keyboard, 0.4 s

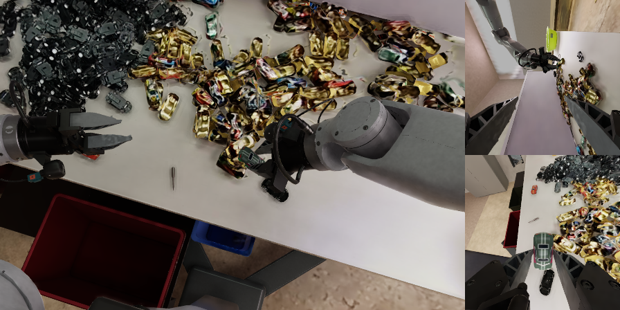R 42 711 212, -62 78 11, 36 16 92, 31. L -192 629 247, 99 0 10, 0 100 1, 77. Camera 842, 0 95 30, 100 0 0

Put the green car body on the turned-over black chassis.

R> d43 f45 s24 k8 e12 l26 x10
